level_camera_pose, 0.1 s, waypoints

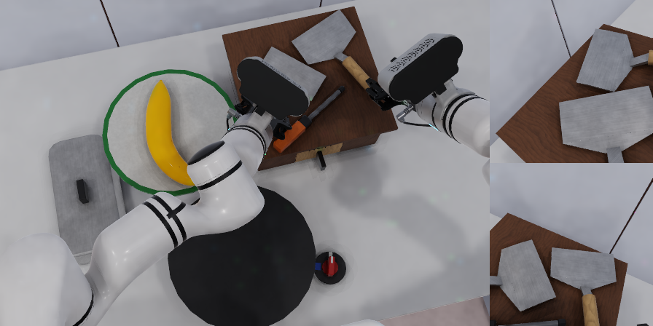R 211 817 424, -24 72 65, 78 -26 58, 41. L 38 885 400, 19 77 61, 83 21 -52, 29. Camera 1024, 0 94 33, 100 0 0
R553704356476572565578474558041 L509721350519577561583521448029

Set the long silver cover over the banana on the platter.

R553704356476572565578474558042 L509721350518578560583521448030
